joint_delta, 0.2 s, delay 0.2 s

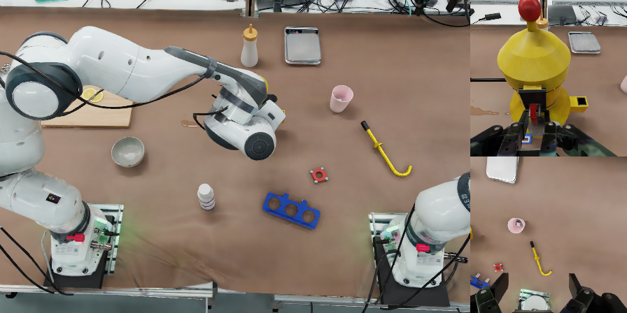R joints 12 -4 -8 -96 -1 86 -7, 506 -494 455, -10 -1 -100, 19 -98 -1, 84. L joints -18 27 -58 -118 78 115 -123, 329 -15 190, 70 3 -71, 3 -100 -1, 23. Camera -285 17 1158, 44 2 -90, 3 -100 -1

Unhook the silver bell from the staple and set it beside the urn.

L493490492491491490490477
